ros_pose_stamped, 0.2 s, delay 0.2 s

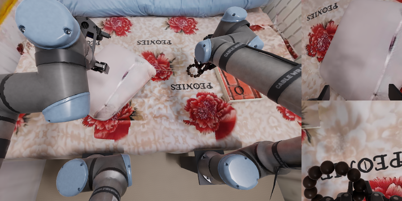R 510 -285 149, -6 3 -100, -19 -98 -2, 20. L 386 257 343, 44 24 -87, -15 -93 -33, 88. Camera 64 34 739, 40 -3 -91, -3 -100 2
right_pose: {position: {x: 0.5103, y: -0.2853, z: 0.1491}, orientation: {x: -0.995, y: 0.098, z: 0.030, w: 0.013}}
right_gripper: {position: 0.0204}
left_pose: {position: {x: 0.3862, y: 0.2569, z: 0.3435}, orientation: {x: -0.960, y: 0.110, z: -0.210, w: 0.150}}
left_gripper: {position: 0.0876}

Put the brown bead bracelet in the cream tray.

right_pose: {position: {x: 0.5199, y: -0.4621, z: 0.1324}, orientation: {x: -0.990, y: 0.131, z: 0.044, w: 0.018}}
right_gripper: {position: 0.0004}
left_pose: {position: {x: 0.4024, y: 0.1145, z: 0.2403}, orientation: {x: -0.897, y: 0.251, z: -0.170, w: 0.323}}
